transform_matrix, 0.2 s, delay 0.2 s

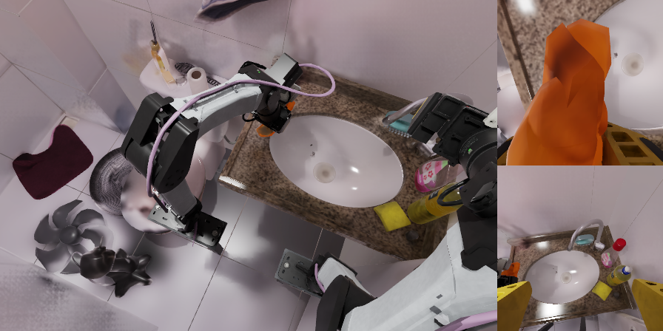R 229 -229 463, 77 -11 -63, -14 -99 0, 94. L 336 73 109, 29 -11 -95, -22 -97 4, 33. Camera -68 -25 814, 33 15 -93, 40 -92 0
right matrix: 0.621 -0.137 0.772 0.229 -0.086 -0.991 -0.107 -0.229 0.779 0.000 -0.627 0.463; gripper: 0.094
left matrix: 0.930 -0.222 0.294 0.336 -0.198 -0.974 -0.108 0.073 0.311 0.042 -0.950 0.109; gripper: 0.033

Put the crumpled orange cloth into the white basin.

right matrix: 0.620 -0.136 0.773 0.229 -0.086 -0.991 -0.106 -0.229 0.780 -0.001 -0.626 0.463
left matrix: 0.874 -0.412 0.259 0.344 -0.380 -0.910 -0.166 -0.001 0.304 0.046 -0.951 0.097; gripper: 0.000
